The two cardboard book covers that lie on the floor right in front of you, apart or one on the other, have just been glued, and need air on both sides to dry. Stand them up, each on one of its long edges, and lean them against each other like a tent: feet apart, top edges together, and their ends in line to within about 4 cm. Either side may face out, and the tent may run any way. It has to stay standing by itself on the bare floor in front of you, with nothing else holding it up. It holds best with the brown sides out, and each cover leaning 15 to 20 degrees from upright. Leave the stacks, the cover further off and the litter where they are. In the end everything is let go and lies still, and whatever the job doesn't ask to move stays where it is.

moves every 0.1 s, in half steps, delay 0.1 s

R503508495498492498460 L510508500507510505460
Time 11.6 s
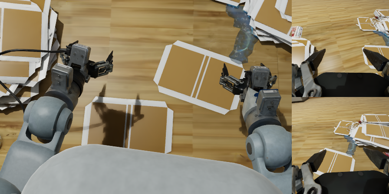C579 R565744324500559581600502499101e574687173 L464743339526558577595498470102e417690194

R505518493495486497460 L520518501516520509460
R513526492495482497460 L525532494519526515460
R511526492495480497468 L529538491519528517468e442486526
R514528489495480495480 L529536491519530517479e445488532
R512528490495478495489e566472517 L528534495519530517489
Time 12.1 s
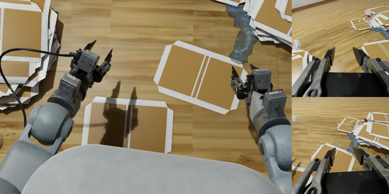C579 R566749322489562578599500513047e584683175 L469747339536548580587514453047e408688197

R510530490495478495500e567470521 L526532496519528517500
R510530490495478495500 L524530498521528517500
R506530489493478497500 L524530498521530515500
R510530490493478497500 L524532496521530517500
R512528490495480495500 L522532496521528517500
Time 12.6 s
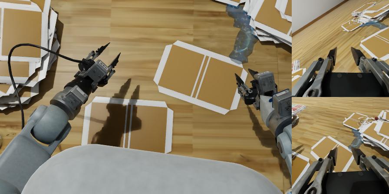C579 R568755319476565572594498533041e597677180 L476753339550538577569537437041e400687206

R512530490495480495500 L522530498519528517500
R508530488493478497500 L520530501521528517500
R512528490493478495500 L520526501521528517500
R512530490495478495500 L518532497519528517500
R510530490495478495500 L518528501521528517500
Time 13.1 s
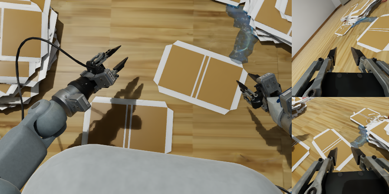C579 R570762317465570563586496551041e606673186 L483758338565532569544559432041e397688216

R510532490493480495500 L518528501523528516500
R511530492495480497500 L520528501521528517500
R510530490495478497500 L518530499521528517500
R514532487493478495500 L518528501521528515500
R513532492495480495500 L516530501521528517500
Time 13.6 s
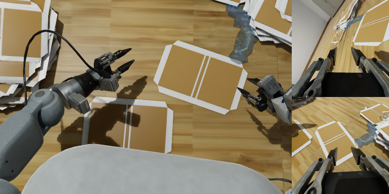C579 R571769314456574552574497567041e610672194 L489764337577529557517577438041e397690228

R513532492495480495500 L519530503521528517500e497498563
R510534488493480497500 L519530503521528517500e498496569
R513532492493478497500 L520532499521530517500
R513536492495478495500 L522534498521528517500
R511536492495480495500 L522536500521528517500
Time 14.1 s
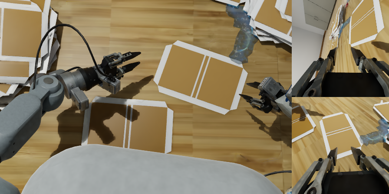C579 R574777311450578539559498581041e612673203 L495771337586531541490588454041e398690242

R510540488493480497500 L524536500521528515500e513492573
R510540490493480497500 L523536504521528517500e513490577
R512544490495480495500 L520544501521528519500
R509542492495482497500 L521540503519524515500
R507532493496488499500 L514532500512516510500
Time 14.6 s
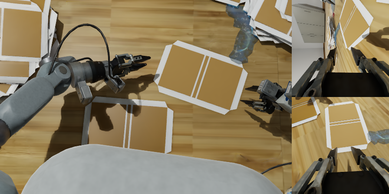C579 R576786308447581525543500591041e611676213 L502780336590536526469592478041e403689257

R508524497498494498500 L507526503509510507500
R506520497498496498500 L504526501507508505500e516494536
R500518498 L504524501505506503500e516494534
R500514500500496500500 L502522500503506506500
R500514498 L502520498503506506500
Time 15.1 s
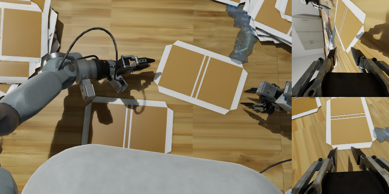C579 R577792307446582521538501593041e609678218 L504785336590539521463592487041e408689265

R502512498500498500500 L504516501505504503500
R500512498498498498500 L503516504505504503500
R500512498 L502516500
R498506500 L500510502
R500504498 L500504500e502494512
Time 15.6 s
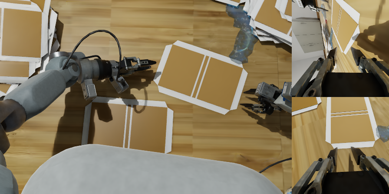C579 R577794307447582520536501593041e608679219 L505789336590540519461591491041e411690268

Le500494512
hold
hold
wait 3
R502508500500498500500 L503510495
R504516497 L508518490500502500500
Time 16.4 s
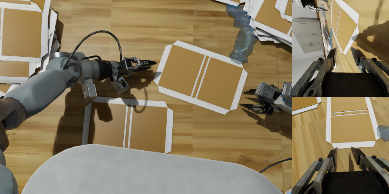C579 R577795307447582519536501593041e607679220 L506790336590540519461591491041e412689269

R503518495 L510522488
R505516493 L507520493
R504512497 L503516493
R504510497 L503514493
R502512500 L501516494
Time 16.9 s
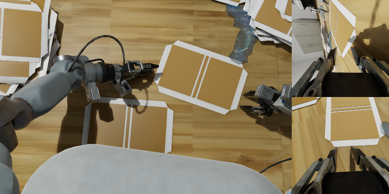C579 R578798306446582519535501594041e606681222 L508793334590540518461592492041e416690270

R502514498 L501518496
R500512500 L498516500
R502508498 L498508502
R501506496 L496506499
R501506494 L498506498
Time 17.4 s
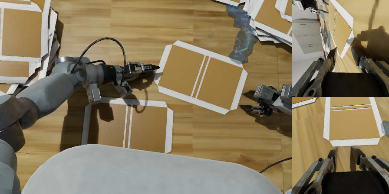C579 R578800307446582519535501594040e605681223 L508795333590540518461592492040e419691270

R501506494 L498506498
R501506494 L496506499
R501506494 L497506496
R501506494 L498506498
R501506494 L498504498
R501506494 L498504498
R501506494 L497504496
R501506494 L498504498
R501506494 L498504498
R501506494 L497504496
R501504494 L505502495
R501502494 L513502492
R501502494 L518502489
R499502494 L520502484
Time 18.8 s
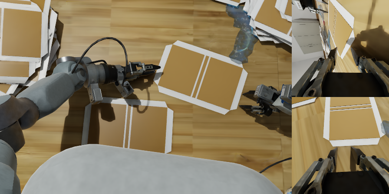C579 R578800307446582519535501594040e605681223 L509795334590541518460591492039e419691270

R499502494 L522502484
R501502496 L524502484
R501502496 L522490486
R501502496 L520478486500502498500
R501502496 L527450489505504495500
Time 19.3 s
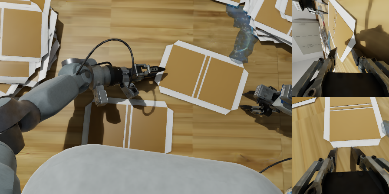C579 R578800307446582519535501594040e605681222 L513795331589542518459591492039e418692269

R501502496 L536428498509504494500
L536436498509504492500
L534442496510504490500
L526450496511504492500e478488502
L522452498511504494500e478488504
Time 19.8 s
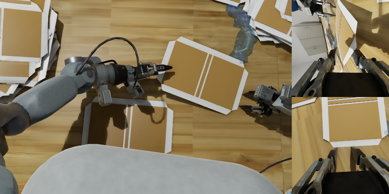C579 R578800306446582519535501594040e605681222 L518784331591538519462592500039e410690267

L522458498509504494500
L516472499505502495500
L512478498506502497500
L510476498506502497500
L512476498505502495500
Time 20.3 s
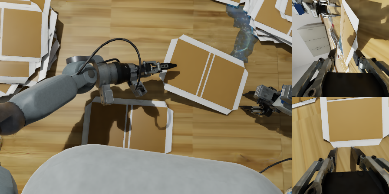C579 R578800306446582519535501594040e605681222 L521777331592535519464593507039e407688267

L512478498505502495500
L512480498505502495500
L512478498505502495500
L510480498506502497500
L508486497
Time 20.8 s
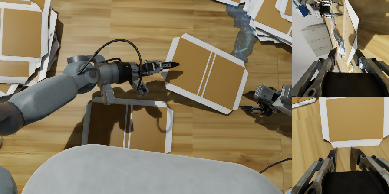C579 R578800306446582519535501594040e605681222 L523773331593532519466593512039e407688267

L506492497
L504494497
L504494497
L504494497
L504494497
L502496498
hold
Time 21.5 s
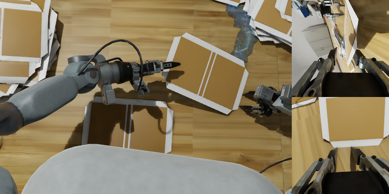C579 R578800306446582519535501594040e605681222 L524772330593531519466593513039e406688267

hold
hold
R507478493498502502500 L500498500500500500461
R512456486495504505500 L500498500500500500461
R496438489488510510500 L500500502500500500473
R471432495482516513500 L500502502500500500493
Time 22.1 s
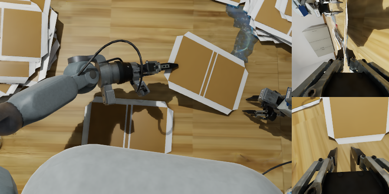C579 R580796301445582516538507592040e608679219 L524772330593531519467593513005e405687266

R452446492480518516500 L476486492501498504500
R450458492481518518500 L454470482502496510500
R455470496482514515500 L443460475502496512500
R462478503486512511500 L452454470504498510498
R465480506488510510500 L452452472504498510498
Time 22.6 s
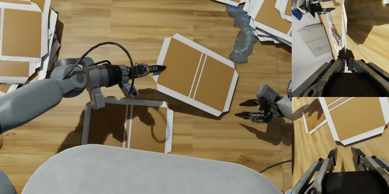C579 R570787296437577509549530582040e609678215 L513768327590538522459590513003e394682262

R473482507493506509500 L466466479503498506498
R475484508493508507500 L468466479503498506498
R472484505490512510500 L455466475502496510498
R462482503488512512500 L441462474502496512498
R475486506493508507500 L466468479503498508498
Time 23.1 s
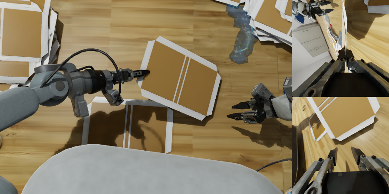C579 R563785294432573506553544573040e608679215 L500760322585546526450586513003e380671256

R475486506493508507500 L466470479503498508498
R468486505490510510500 L453466476502498510498
R462486503488510510500 L441464474502498512498
R475488506493508507500 L466470479503498508498
R475488506493508507500 L466474478501498508498
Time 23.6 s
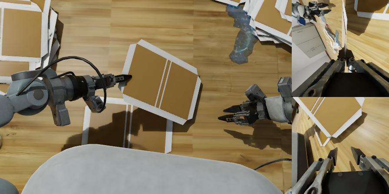C579 R556783292428569503555555563040e606681215 L488753317580553529442580514003e369657252

R468486505490510510500 L453470476502496510498
R462486504488512512500 L439468476504496511498
R475488506493508507500e503498506 L464474478501498508498
R476490504491508508500e505496505 L462478478502498510498
R472490503489510508500 L449472476504496511498
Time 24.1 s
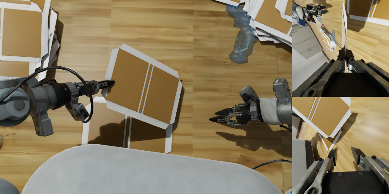C579 R549782290423564502555565552040e604682214 L476748311574559532434574513003e362643249

R466490504488512510500 L438472472502496514498
R474492504491508508500 L461480476499498508498
R475492506491508508500 L461480476501498508498
R470490505489510508500 L447478473502496512498
R464492502488512510500e498502502 L438476468502496514498
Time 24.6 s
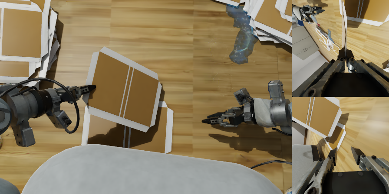C579 R542781288419559501554574539040e602684214 L462742307566566536427567513003e358626247

R475492506493508507500e505496505 L461482476501498508498
R478498502491506506500 L459484475499498508498
R474496504489510508500 L447482473502496512498
R464496502488512510500 L436480470502496514498
R476496504491510508500 L459486475499498508498
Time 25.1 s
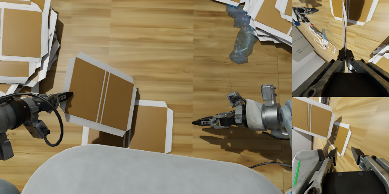C579 R534781286415552502551582525040e601685214 L448737301558571540420558511003e358608247

R477498506491510508500e503498508 L457488477502498510498
R470498505489510508500e504498511 L447486473502496512498
R467504496487508508500 L435486466500496514498
R474500502491508506500 L455488477502498510498e515452516
R474508502491510506500 L455492475502498510498e515458518
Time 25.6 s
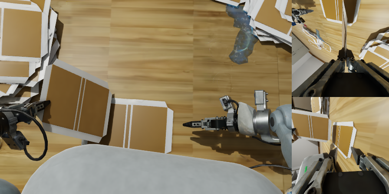C579 R527782284412547504547588511040e599687214 L435733295549576543414550510003e360594247

R472512501491508508500 L449496474502498512498
R469516499489508508500 L447498475500496512498
R477512506491508508500 L458498479499496508498
R487508506494504503500 L471498485501498506498
R489510508498504502500e504498522 L478506488501498506498
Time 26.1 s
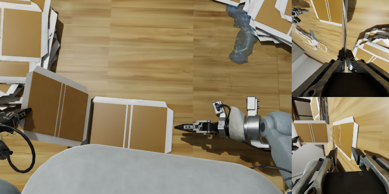C579 R521786282409542506542591499040e596689216 L423732290541579545410542508003e363586250

R494514511 L480512489
R497516509500502500500 L484512491
R496510511 L485512494501500504498
R494508511500502502500e502498526 L487512496
R496508513e505496532 L487510496
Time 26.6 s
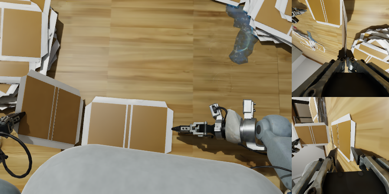C579 R519789282409540507540591496040e595689219 L419734288538580546408539508003e363586250

R500512510500500500500 L485510494500500502498e494508487
R500508510 L487508496e493508485
R498500513 L494504501
R498496514
R498494514
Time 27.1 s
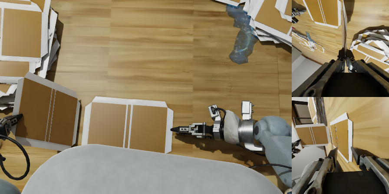C579 R519792281409540507540592495040e595689222 L417736287537581546408538508003e363588249

R498494514
R498494511
R497496507
R499498504
hold
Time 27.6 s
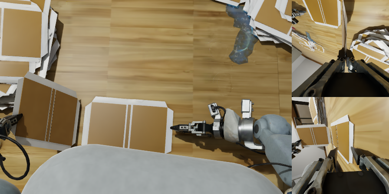C579 R518791283409540507540592496040e594689223 L417736288537580546408538508003e362588249

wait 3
R502506498 L507506495
R503512495 L512510490
R505514491 L514508487
R505512491 L512506488
R503510491e507494517 L510506490
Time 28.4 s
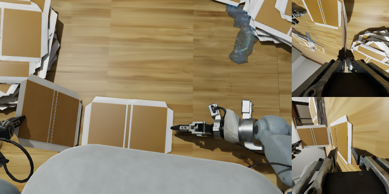C579 R519793283409540508540592496040e594690224 L419738286537580546408538508003e362590249

R501510496e508494521 L509508494
R505514491 L506508497
R503512493 L502508498
R499510496 L498508500e494510489
R500506498 L498504500e496506489
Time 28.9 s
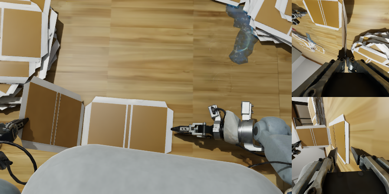C579 R519795282408540508539592496040e594689227 L420740285537581546408538508003e361592249

R503506495
R503506495
R503506495
R503506495
R503506495
R503504495
R503504495
R501504496
R501504496
R501504496
R501504496
R501504496
R501504496
R501504496
R501504496
R493502495
R485502496
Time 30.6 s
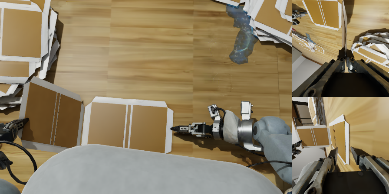C579 R519795282408539508539592496039e593690227 L420740285537580546408538508003e361593247

R477500496
R475500496
R475500496e501498508
R477500496e502498512
R481488493500494500500
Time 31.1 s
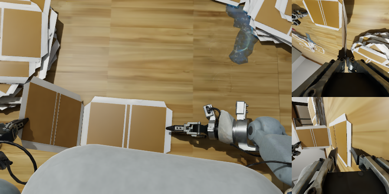C579 R515795283409540508539592496038e594689227 L420740285537580546408538508003e361593247

R481472495498490500500
R473446499494482501500
R465424510492478501500 Le498504488
R466430514494482503500e530470544 Le498504488
R466430512492478503500e535444595
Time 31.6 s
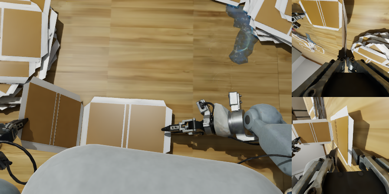C579 R510787282409542495542591496039e598685232 L420740285537581546408538508003e360593246

R472436501490472500500
R479450506494478499500
R482460499492480499500e498446596
R481462493490482500500
R483460505494482501500
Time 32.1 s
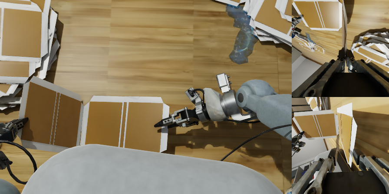C579 R505775283412541476544590495039e602672254 L420740285537580546408538508003e360593246

R486466500492486501500e477454577
R491480497494492501500e481466556
R496484501498492500500
R493484497496492501500
R486476502494492501500
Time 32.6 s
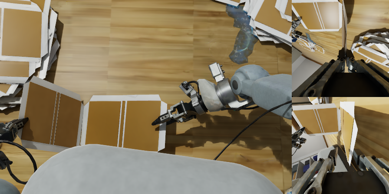C579 R504770283415541466545589496039e598663269 L420740286537580546408538508003e360593246

R487476504494494501500e477472543 Le498504488
R490480504496494501500 Le498504488
R492482501496494501500
R492484501e482484525
R494488501e489490516
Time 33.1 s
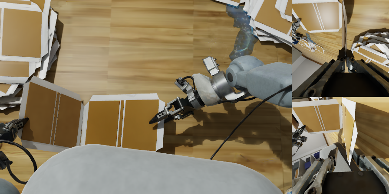C579 R502767284418540460546589495039e594659277 L420740286537580546408538508003e360593244

R496494499
R494492499
R492490499
R492492499
R494494499
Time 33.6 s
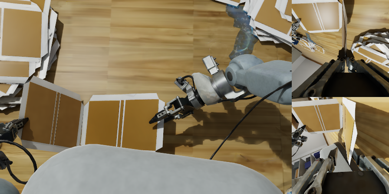C579 R502766284418540460546589495039e593658278 L420740285537580546408538508003e360593244

R496496501
hold
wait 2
R500498500500500500461 L490486504
R500500500500500500461 L479470510
R500500502500500500473e483486521 L472460517
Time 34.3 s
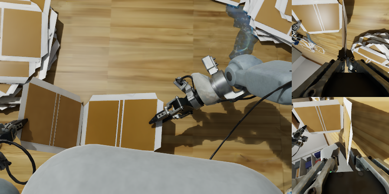C579 R501766283417539460545589495018e593657279 L419739285538581545408539508003e360592244

R500500502500500500493e476482526 L473460521
R535502490510494500500 L483476545497496496498
R562498485519494505500 L490490571488490492498
R557496488515496504500 L492492572492492491498
R550492485515496504497 L496496572494494491498
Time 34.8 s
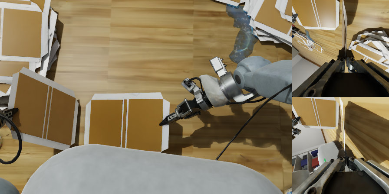C579 R509766282418542460544590504004e595653279 L415734292539582541409542501003e362585241

R555490480519494507497e526466498 L498502571488490490498
R571492476521494506497e533466490 L498500584488488488498
R547496480513496504497 L494498562495494493498
R545494480513496506497 L500502559492492491498
R555492476521492506497 L510506559486488488498
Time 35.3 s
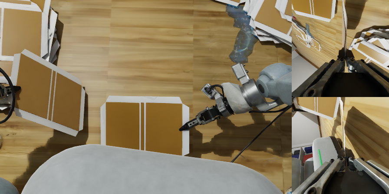C579 R522765278418544463539590521004e603648276 L416735306544583534414550489003e360593241

R567496474521494504497 L510504571488488488498
R562494473521494506497 L515508566485488486498
R562494469524492508497 L523512565481486485498
R552494475519494507497e533488468 L520508555486488488498
R550494473522494508497e532490464 L529510552485486486498
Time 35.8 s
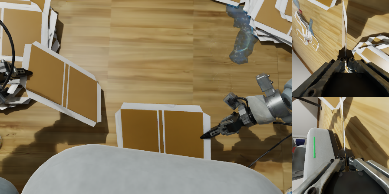C579 R538765272419548467533584542004e611643269 L422739317552582524423557471003e357608244

R552492473526494512497 L542518545479482483498
R537494477515496506497 L530508535488488488498
R529496479513496506497 L529508529488490490498
R529494481522492510497 L546518522479486485498
R529498481515496506497 L546512518485488486498
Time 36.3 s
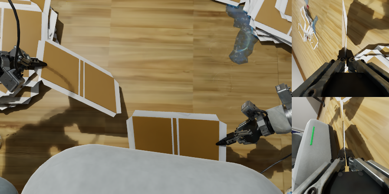C579 R548764267418549472525576560004e618641261 L433743323560579515435559452003e358623248

R520500484515498506497e513498480 L539514514488488490498
R516498487520496509497 L550518508482486487498
R516498485515498507497 L553516503483488487498
R511498492515498506497 L547518500486488488498
R505500495517496507497 L552522493482486487498
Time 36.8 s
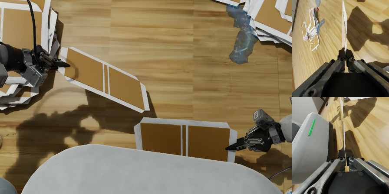C579 R554765264416550477520566573004e621641255 L447747323568573510447558438003e361636252

R501500494517496507497 L557524488482488487498
R498502498515498507497 L553524487484488489498e516548501
R494502503515500507497 L554526483482488487498e516550499
R492504503515500507497e503514481 L557528478482488487498
R494500499509500505497e505510481 L531518491489492494498
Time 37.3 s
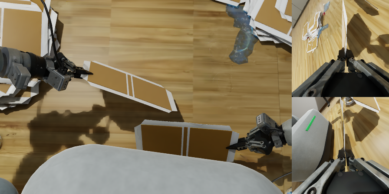C579 R555766265415549483515553583004e622642253 L463753318576565505461552424003e365647254

R491502506509502505497 L530520485489492494498
R480504514513500506497 L539526481484488491498
R477508510515500507497 L555534468482488487498
R483504505509500507497e498518488 L531526480486492492498
R481508507509500505497e497522484 L527528481486490492498
